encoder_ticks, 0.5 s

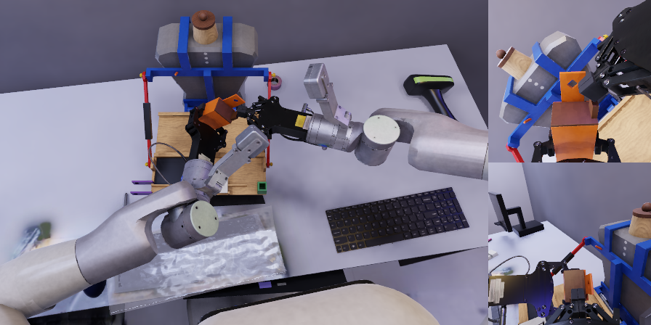R joints 94 60 -122 -110 85 -22 7, 467 -46 277, 52 84 -12, 84 -53 -7, 0. L joints -60 39 85 -120 -51 46 51, 496 19 230, 92 -29 -27, -39 -61 -69, 46. Camera 124 29 848, 38 -9 -92, -22 -98 0
3116,2728,657,793,3019,1802,2131,0,1362,2491,3017,680,1470,2574,2631,46

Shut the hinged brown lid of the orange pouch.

3137,2783,650,765,3012,1817,2154,0,1406,2504,2962,702,1410,2497,2643,0
